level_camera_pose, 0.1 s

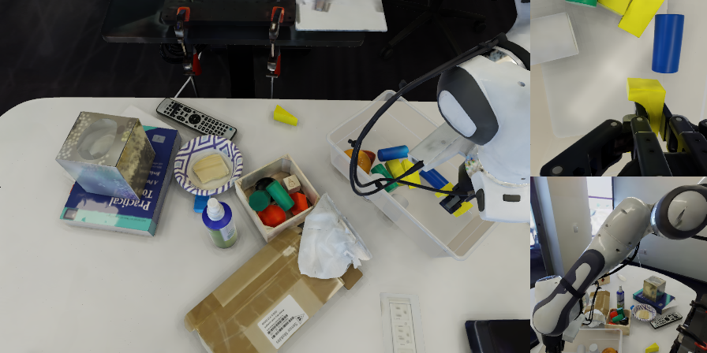R 376 615 263, 16 98 13, 78 -20 60, 15. Camera 687, 0 89 45, 100 0 0
R594654316516598513578480560015

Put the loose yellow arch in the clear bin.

R595661313514598511578482560000
